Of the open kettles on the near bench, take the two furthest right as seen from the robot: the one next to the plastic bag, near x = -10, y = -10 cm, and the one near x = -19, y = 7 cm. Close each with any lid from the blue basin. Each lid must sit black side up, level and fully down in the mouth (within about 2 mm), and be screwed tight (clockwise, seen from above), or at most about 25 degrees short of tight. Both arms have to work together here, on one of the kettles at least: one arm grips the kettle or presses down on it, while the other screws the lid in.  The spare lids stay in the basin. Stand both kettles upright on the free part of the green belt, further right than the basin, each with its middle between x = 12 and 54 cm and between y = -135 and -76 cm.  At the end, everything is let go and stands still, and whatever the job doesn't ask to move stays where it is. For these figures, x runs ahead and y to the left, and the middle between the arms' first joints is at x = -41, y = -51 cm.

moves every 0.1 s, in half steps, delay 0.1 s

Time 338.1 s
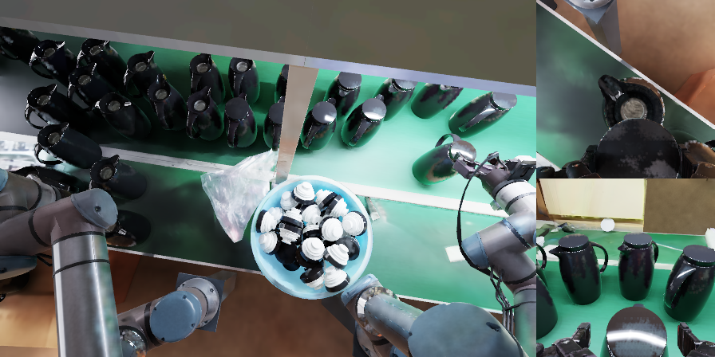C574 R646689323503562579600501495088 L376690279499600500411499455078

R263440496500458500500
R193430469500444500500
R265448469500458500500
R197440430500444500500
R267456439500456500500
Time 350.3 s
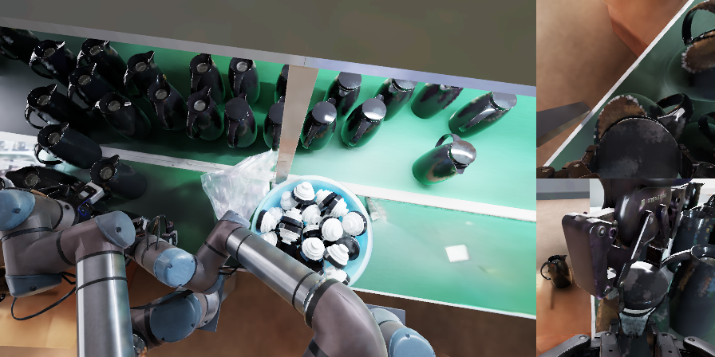C574 R391705267426561528536500593031 L379703271500600500450500587078

R502504500 L500500500500558500490
R502504500 L500500500500556500490
R502504500 L500498500500556500490
R500504500 L500498500500554500490
R500504500 L500498500500554500490
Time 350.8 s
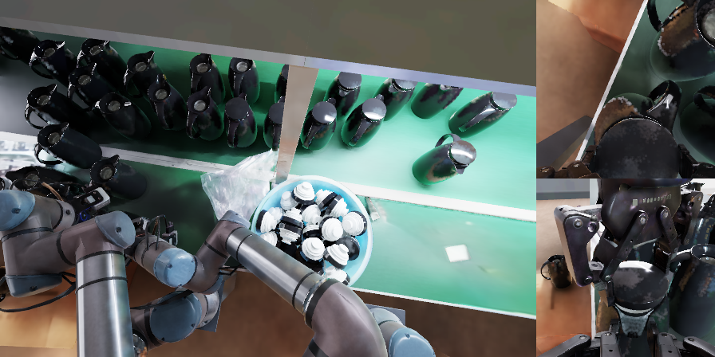C574 R391705267426561528536500593031 L379703271500600500479500598078

R500504502 L500498500500542500490
R500504502 L500498500500528500490
R503502504 L500500500500516500490
R503500506 L500500498500508500490
R503500506
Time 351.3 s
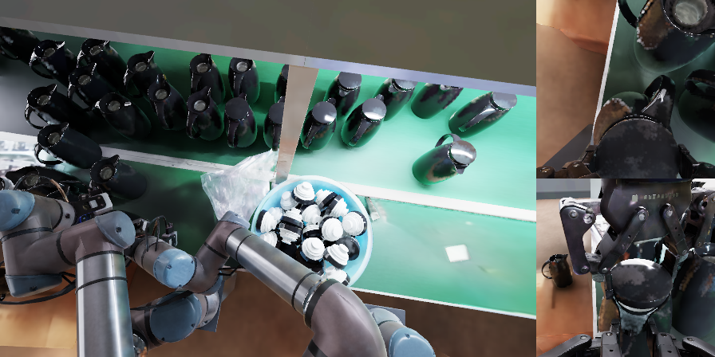C574 R391706266426562528535500594030 L379703272500600500498500600078

R503500506
R503500506
R503500506
R503500506
R503500506
R503500506
R503500506
R503500506
R503498506500500500540 L498500498498500500514
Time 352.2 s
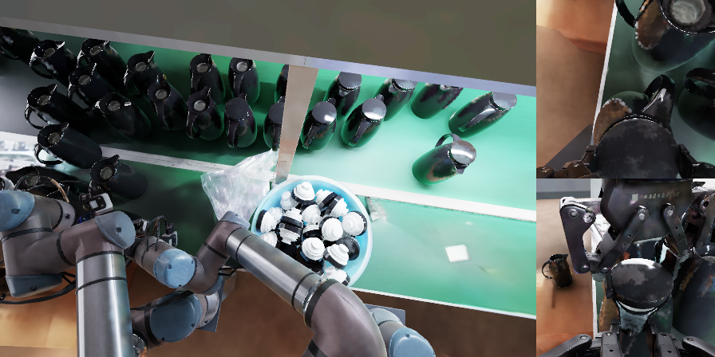C574 R391706266426562528535500594030 L379703272500600500499500600078

R503498506500500500540 L498498498498500500509
R503498506500500500540 L498498498498500500509
R503498506500500500540 L498496498498500500509
R501494506500500500540 L500492498500500500509
R498492502500500500538 L500488500
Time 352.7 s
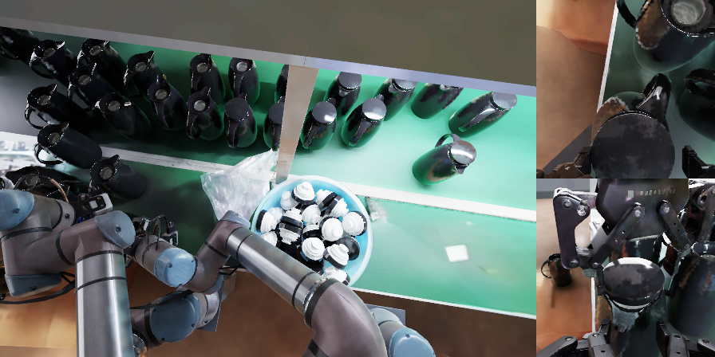C574 R391706266427562528535500594058 L379703271500600500499500600088

R498490502500500500522 L500486500
R498490502500500502518 L500488500
R498484502502500502517 L500484500
R498482502502500502508 L500478500
R498478502 L500474500
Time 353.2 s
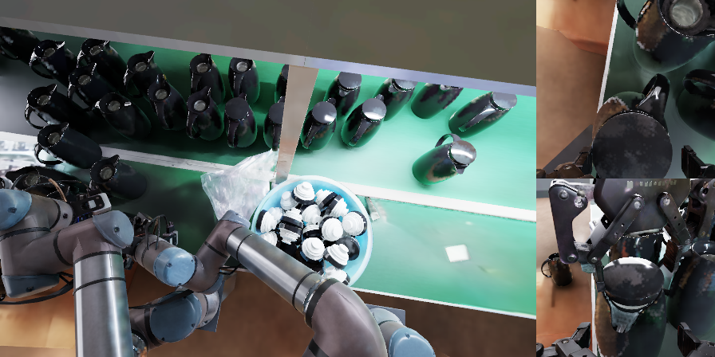C574 R391706267427562527535500594088 L379701271500600500499500600087

R498476502 L500470500
R500478500 L500476500
R500482500 L500482500
R500486500 L500488500
R498490500 L500494500
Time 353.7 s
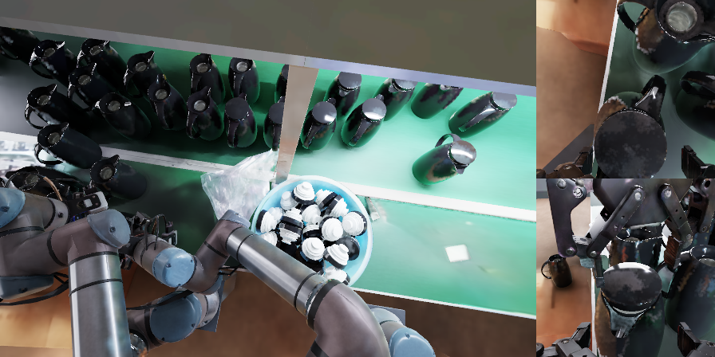C574 R391704267427562528535500594088 L379697271500600500499500600087

R498492500
R498494500
R498494500
hold
hold
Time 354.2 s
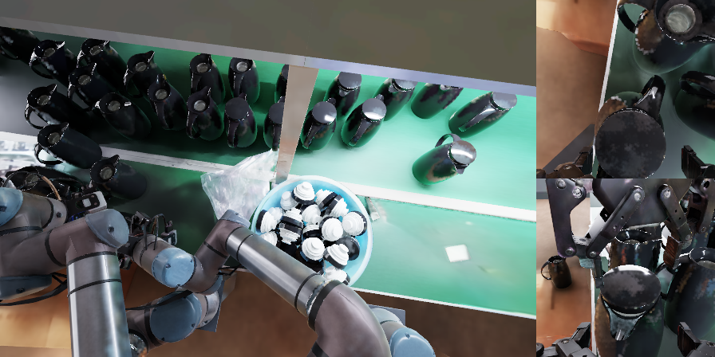C574 R391703267427562528536500593088 L379697271500600500499500600087

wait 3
L493492505
L475468520
L445434542
L412400563
L382376580
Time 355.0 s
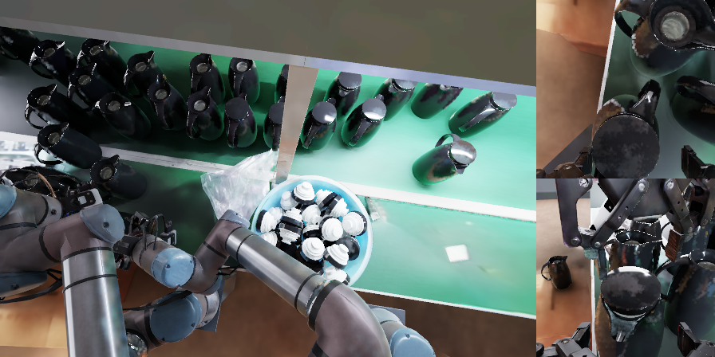C574 R391703267426562528535500594088 L376693274500600500499500600087

L361366585
L350370580
L358386569
L384414551
L420442534
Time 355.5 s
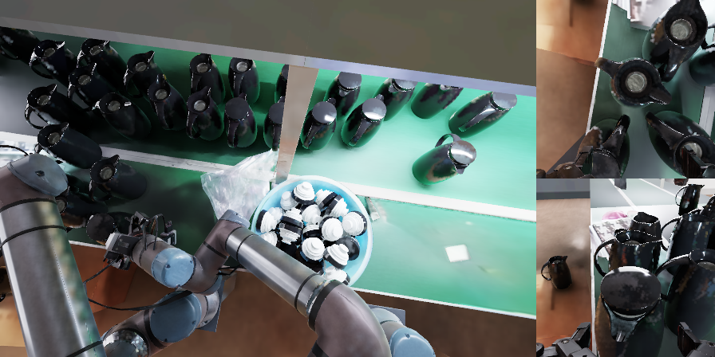C574 R391703267426562528535500594088 L357675285500600500499500600087

L452466519
L475482510
L488490504
L494496501
L498498500
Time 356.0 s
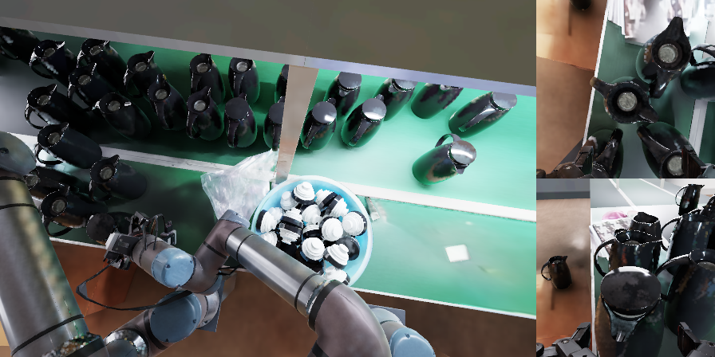C574 R391703267426562528535500594088 L349670289500600500499500600087

hold
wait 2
R492498503
R482496505
R475494508
R469490509
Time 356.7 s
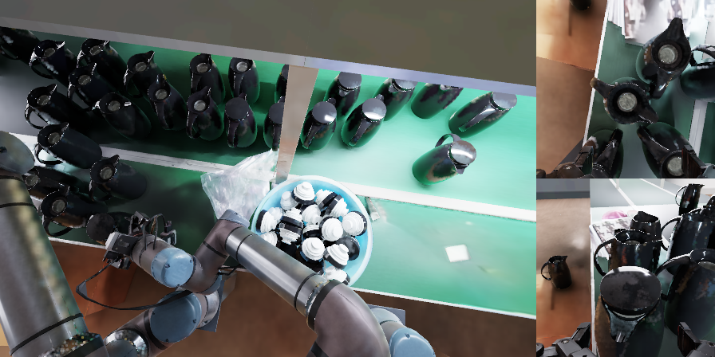C574 R390703267426562528535500594088 L349669289500600500499500600087

R465492509
R465492509
R463494509
R463494511
R463496511
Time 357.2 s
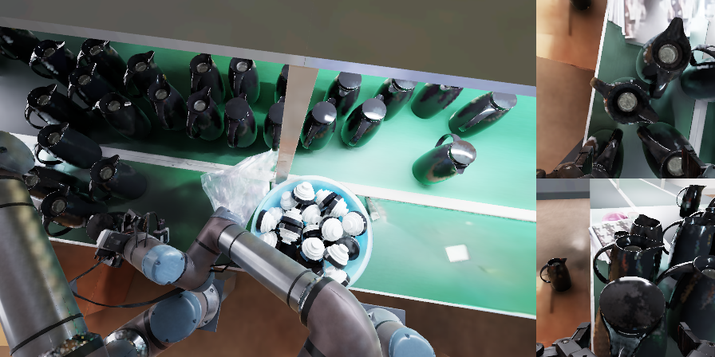C574 R385702268426562528535500594088 L349670289500600500499500600087

R463496511
R464496513
R464498513
R466498513
R465498511
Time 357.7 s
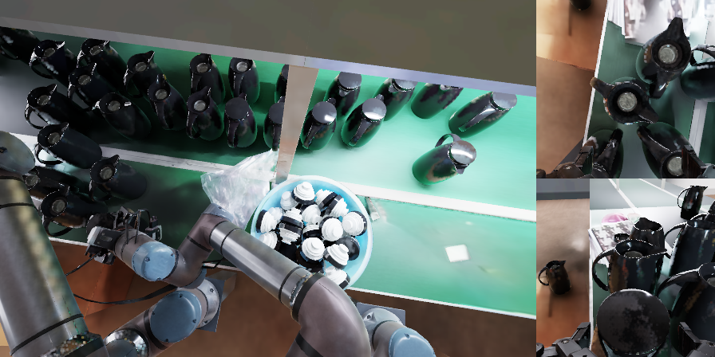C574 R380701270426562528535500594088 L349670289500600500499500600087

R473498508
R477498507
R481498507
R485498506
R488498504
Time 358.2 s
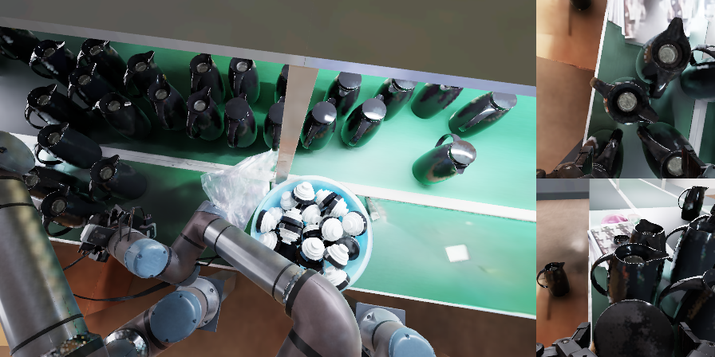C574 R376701272426562528535500594088 L349670289500600500499500600087

R494498501498500500473
R496498501498500500473
R498498500498500500473
hold
R500498500500500500481
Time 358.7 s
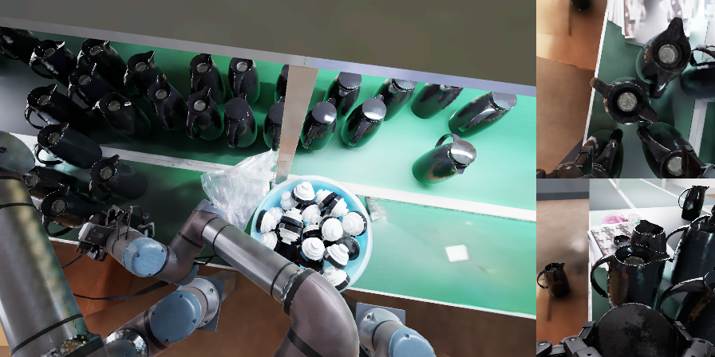C574 R375701272426562528535501594079 L349670289500600500499500600087

R502500500500500500483
R504490499500500500483
R504480499500500500483
R506472499
R506462499
R506456499
R506454499
